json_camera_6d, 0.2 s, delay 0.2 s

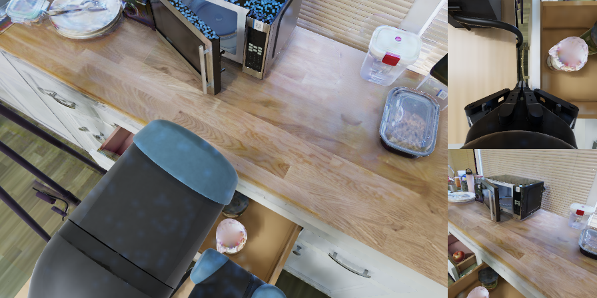R 28 395 870, -21 33 92, 51 -76 39, 1. Camera 879, 0 -46 -89
{"arm": {"position": [0.028, 0.395, 0.870], "rotation": [-0.833, -0.554, 0.009, 0.513, -0.765, 0.390], "gripper": 0.001}}

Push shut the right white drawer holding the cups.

{"arm": {"position": [0.034, 0.386, 0.882], "rotation": [-0.823, -0.568, 0.011, 0.528, -0.758, 0.383], "gripper": 0.000}}
